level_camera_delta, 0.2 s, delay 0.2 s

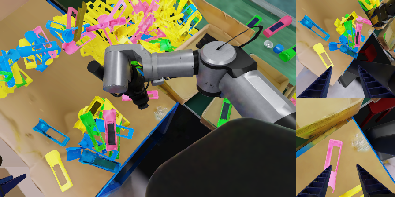R -12 748 277, 32 94 8, 29 -2 -96, 60. L -352 560 -16, 39 77 50, 87 -49 7, 58. Camera 878, 0 94 35, 100 0 0

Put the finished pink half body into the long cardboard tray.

R454457463483450509503 L500500500500500500501
